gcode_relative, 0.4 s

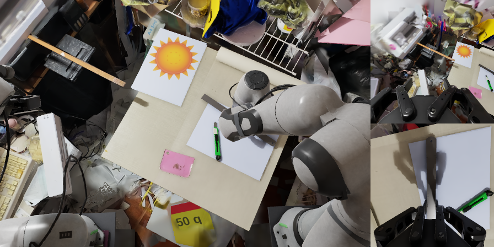R 414 -202 27, 2 0 -100, -79 61 -1, 25. L 350 440 417, 50 0 -86, -2 -100 -1, 88. Camera 3 14 1207, 32 -1 -95, -3 -100 0

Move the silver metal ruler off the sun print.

T1 G91 G1 X0.1 Y-0.4 Z-0.6 A0.0 B0.0 C0.0 S0.0
